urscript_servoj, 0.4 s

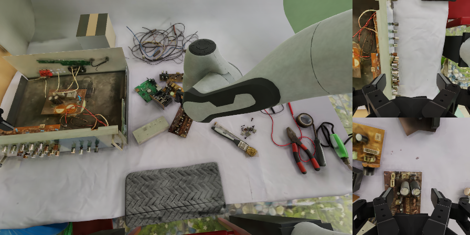R joints 20 31 12 -115 -10 145 21, 510 -83 49, -1 1 -100, -46 -89 0, 62. L joints 1 -40 0 -154 1 112 44, 321 410 299, -4 2 -100, -100 -2 4, 85. Camera 155 14 723, 43 -4 -90, -9 -100 0
servoj([0.3411, 0.5423, 0.2150, -2.0109, -0.1829, 2.5363, 0.3674]) # right
rq_move(69) # right
servoj([0.0198, -0.6935, -0.0069, -2.6931, 0.0128, 1.9566, 0.7695]) # left
rq_move(0) # left

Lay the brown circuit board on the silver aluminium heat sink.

servoj([0.3524, 0.5790, 0.2022, -1.9905, -0.1926, 2.5540, 0.3822]) # right
